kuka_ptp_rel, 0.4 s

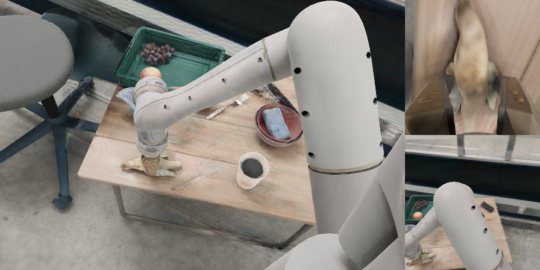R joints 33 48 56 97 -45 59 3, 384 304 18, 0 0 -100, 97 24 0, 63. Camera -64 182 859, 57 -1 -82, 16 -98 12

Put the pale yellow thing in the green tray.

PTP_REL {A1 -0.22, A2 -0.91, A3 0.31, A4 -0.01, A5 1.00, A6 0.48, A7 -0.59}
GRIP(22.3)
